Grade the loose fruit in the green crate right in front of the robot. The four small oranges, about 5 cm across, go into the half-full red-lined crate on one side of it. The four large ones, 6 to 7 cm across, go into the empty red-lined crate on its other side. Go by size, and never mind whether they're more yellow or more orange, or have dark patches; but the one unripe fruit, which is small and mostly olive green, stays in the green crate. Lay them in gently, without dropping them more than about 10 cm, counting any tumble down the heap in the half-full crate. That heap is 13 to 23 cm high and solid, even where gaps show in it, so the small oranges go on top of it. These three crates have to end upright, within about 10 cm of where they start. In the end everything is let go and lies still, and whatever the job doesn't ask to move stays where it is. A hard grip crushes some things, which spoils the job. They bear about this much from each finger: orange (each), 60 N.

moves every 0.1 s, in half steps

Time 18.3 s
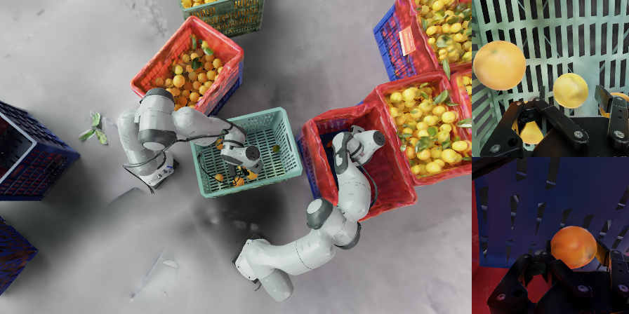C579 R641833329481598512415490449063e590724229 L510836301489599499482499598073e434689319

R500510503 L500508500
R501504502
hold
hold
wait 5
R501502502500500500519 L500500500498502501460
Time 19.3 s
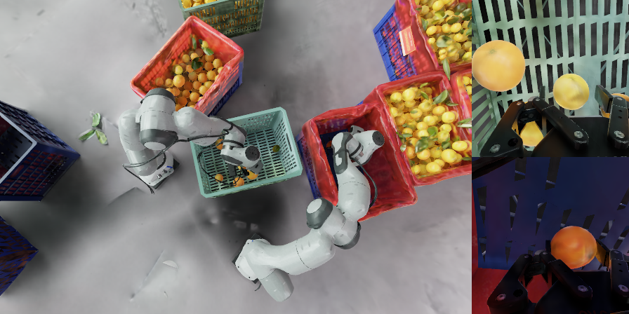C579 R641834329481598512415490449063e590724230 L510837301489599499482499598073e434690319

R501502502500500500519 L500500500498502501460
R501502502500500500519 L500500500498500501460
R498500501500500500513 L499500498500500500460
L500500500500500500460
L500500500500500500460
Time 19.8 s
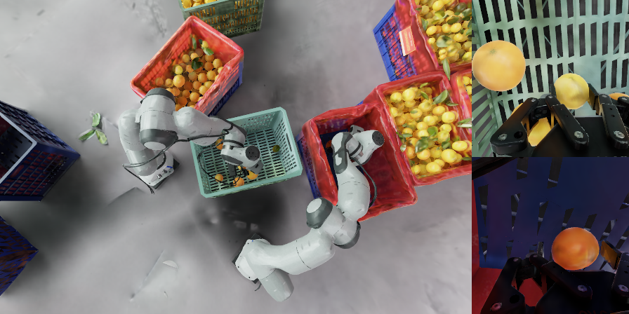C579 R641834330482598512414490449082e590725230 L510837301489599499483499598046e434690319

L500500500500500500460
L500500500500500500460
L500500500500500500460
R505464493500500500505 L503466503
R508430488500500500505 L505430503
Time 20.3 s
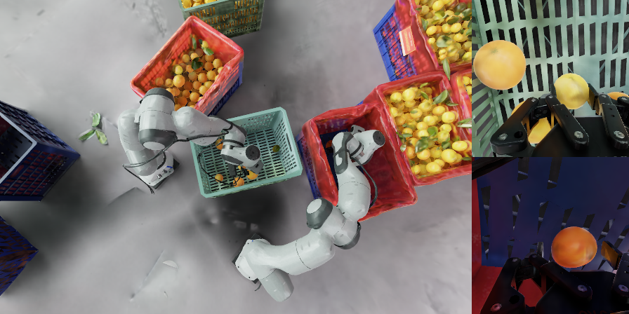C579 R642830329482598512414491449085e589722229 L510834301489599499482499598046e432688318

R504392483498502501500 L506388511
R493384482496502501500 L501378514
R484388487494502499500 L495382525499502498490
R477388491493502498500 L490386532497504497490
R472388492493504498500 L481388536
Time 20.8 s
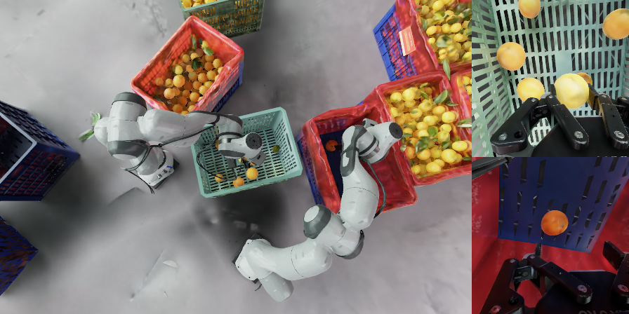C579 R640800325484598508413490452087e583708224 L510804307491600499484499599046e412679308

R471388493492504496500 L475390539497502497490
R469388494492504496500 L473394546497504497490
R467390494491504495500 L468396549
R457394491489504496500 L466400553497504497490
R450398489489504496500 L468400555499504496490
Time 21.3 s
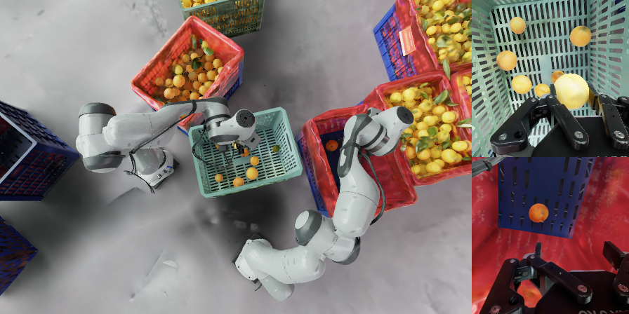C579 R630771323488599501411489456087e573698221 L502777321493600499487500599046e394676298

R432410486488506495500 L464408563499504496490
R421422482486508493500 L463412569497504497490
R420452481489506493500 L469434564497504497490
R431476482491504495500 L475454554497504497490
R441492481492504496500 L478466546
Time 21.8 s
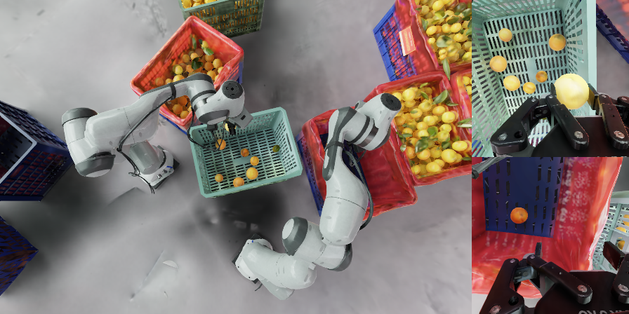C579 R612756319492599492408489462087e563690218 L495760336496600498490502599046e386676295

R436492485495504497500 L476468556500502497490
R430492485495504497500 L474470560500504497490
R429498480495502497500 L476476559
R430504485495502497500 L476482559500504497490
R430506485495504497500 L475482562
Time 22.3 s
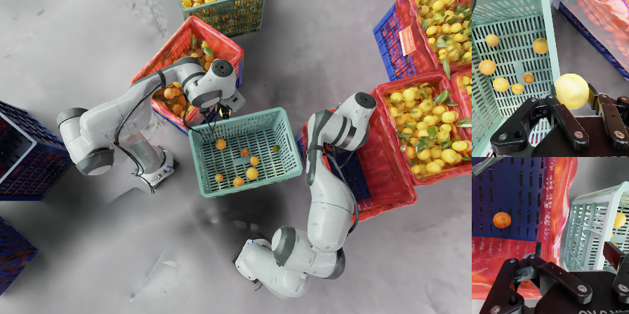C579 R593755314495599485407490465087e553684212 L488754353498600498492502600046e384676296

R430506485495504497500 L474486563500502497490
R432508486496504498500 L475486562502502496490
R432510486496504498500 L477488563
R430510485496504498500 L477490563500504497490
R430512485495502497500 L478488565
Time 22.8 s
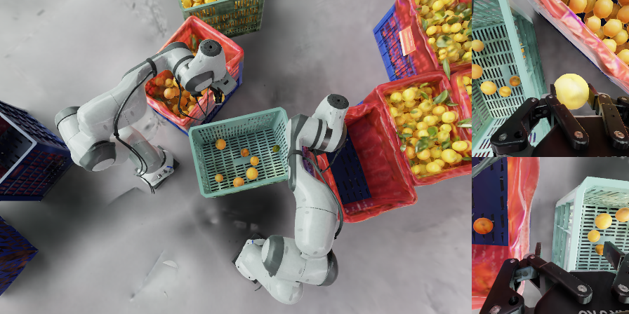C579 R575757309497598480405491469087e546681207 L481752369500600499494501600046e384676298

R430512485495502497500 L478488565500504497490
R432512486495504497500 L477488563
R433516485496504498500 L475488562
R433520485496504498500 L477488563502504499490
R433522485495504497500 L477490563
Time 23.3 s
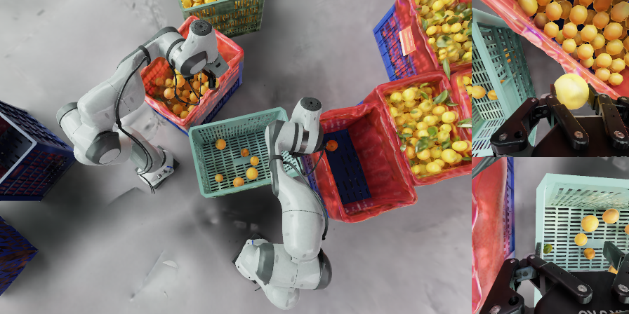C579 R558761305500597475404493473087e541679204 L474749386502600499496501600046e387675303

R436530488495504497500 L478494565500502497490
R441538488495504497500 L482498566500504497490
R446544487495504497500 L482500566502504496490
R451550491495502497500 L485510564
R455554493496502498500 L487518563500502497490
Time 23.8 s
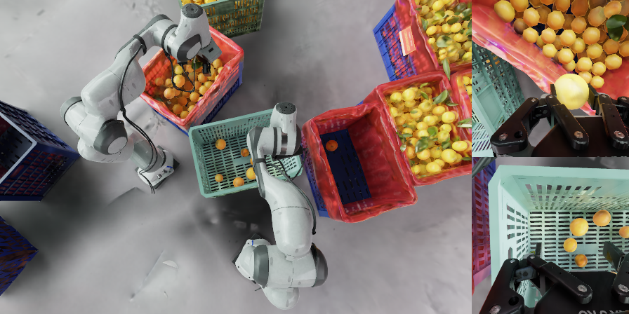C579 R543771301502595469403495476087e538679205 L468751402504600500498500600046e390675309

R462560495496504498500 L491524564500504497490
R468564495496504498500 L497530562
R466564497495502497500 L499534555501502494490
R469564497 L502538553
R470564498496502498500 L502542553500504497490
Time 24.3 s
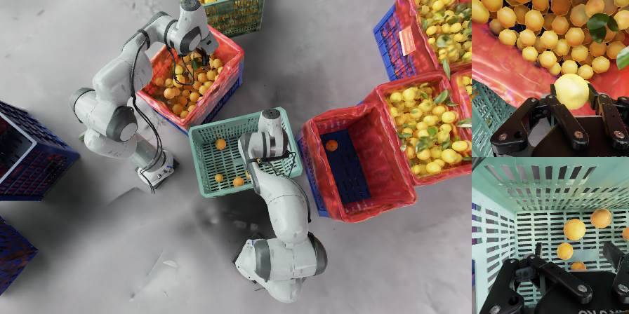C579 R536786299503594465402495479087e539681210 L467759416506600500500500600046e396676317

R473564496 L505544550
R473568499496502498500 L508546548500502497490
R472568497 L505548547
R470566498497500497500 L506548545
R472564497 L510550544500502497490
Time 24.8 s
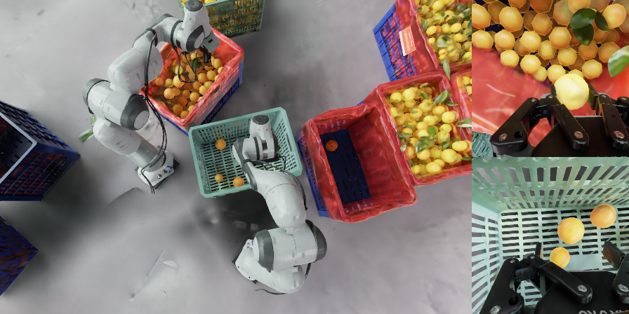C579 R528805297505592462402497481087e541685218 L467774429506600500502500600046e403679328

R476562496499500498500 L510548538
R482556494 L507544531
R488546495499502498500 L505534522
R487536497 L507526518
R490528500 L505520516
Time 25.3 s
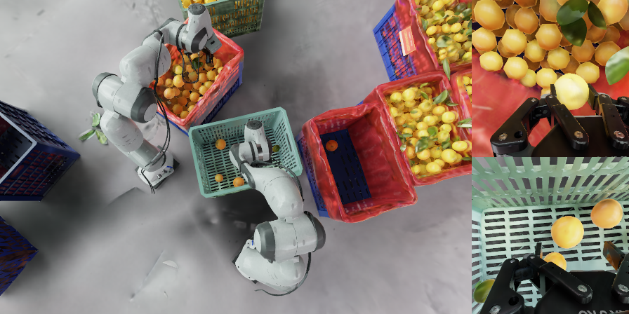C579 R524817295505592460402498482087e542688223 L468785435507600499503500600046e408682335

R494518502 L505512512
R497516500 L505510506
R497514500 L504508505500502497490
R497518497 L504512505
R499516498 L504514505
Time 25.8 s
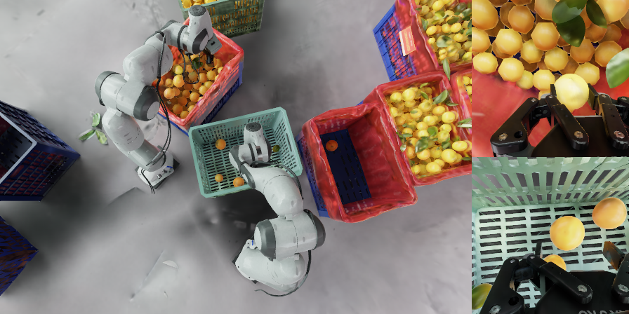C579 R523820294505592460402498482087e542689224 L469788436507600499503501600046e409684337

R497516500 L504512502
R497516500 L505510503
R497512500 L504506502
R498506501 L504502502
R498502504 L504496502
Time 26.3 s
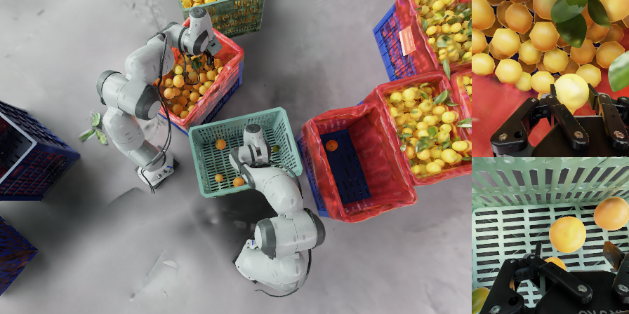C579 R523823293505592460402498482087e542690225 L469791437507600499503501600046e410684338

R498502504 L504496502
R498502504 L503496500
hold
hold
hold
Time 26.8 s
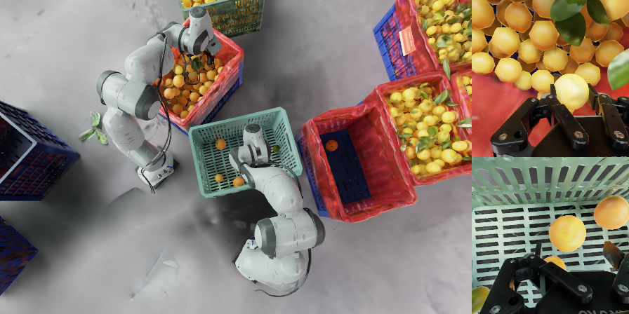C579 R523823293505592461402498482087e542690226 L469790437508600499504500600046e410684338

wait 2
R498518488 L503522500
R498534478 L503540500
R498542476 L504548502
R500522487 L503524503
R502512493 L504512502
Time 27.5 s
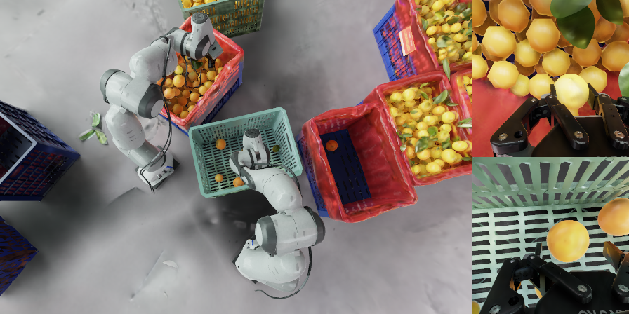C579 R523830290505592460402498482087e543691227 L470798437508600500503500600046e412686340

R501514492 L503516500
R501520489 L503524500
R501520492 L504520502
R502514496 L503514500
R501512494 L503514500
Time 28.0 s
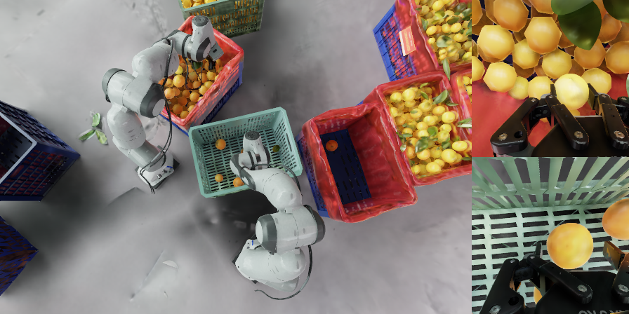C579 R523834288505592460402498482087e543692228 L470802436508600500503500600046e413686341

R499514493 L503516500
R501514492 L504516502
R502508496 L503508500
hold
hold
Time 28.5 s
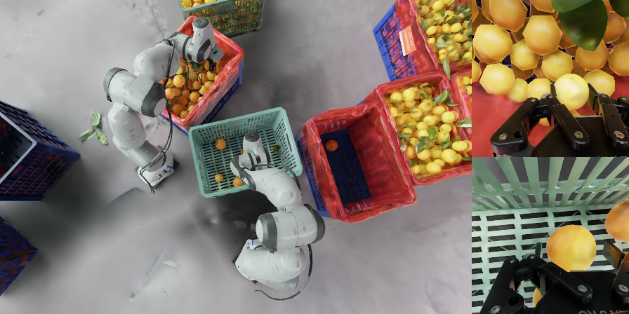C579 R523836287505592461402498482087e544692229 L470804436508600500503500600046e414687342

hold
hold
R500498500500500500460 L501500502500500500523
R500498500500500500460 L500500503500500500523
R500498500500500500460 L500500503500500500523
R499498498498500501460 L500500500500500500516
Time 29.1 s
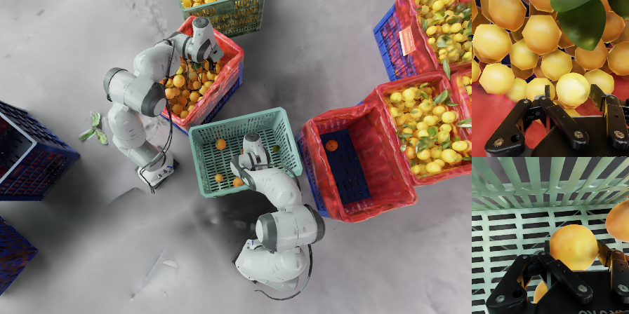C579 R523836287505592461402498482066e544692229 L470804437508600500504500600065e414687342

R497500497498500501460 L500500500500500500507
R497500497498500501460
R498500501500500500460
R500500500500500500460
R499468514 L499476498500500500508
